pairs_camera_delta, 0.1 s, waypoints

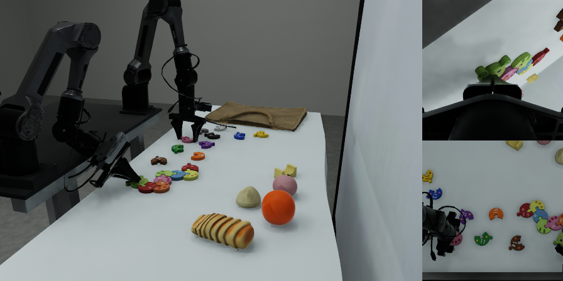R -207 103 993, 79 57 22, 42 -77 48, 0. L -86 -13 1337, 0 94 35, -89 -16 43, 61. Camera 459, 0 -94 -34

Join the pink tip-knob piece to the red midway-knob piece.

R: position x=-2 y=+3 z=+1 rotation rx=+0.1 ry=+0.3 rz=+1.8 | L: position x=+0 y=-21 z=-12 rotation rx=-0.1 ry=-0.4 rz=+0.1 grip=-41
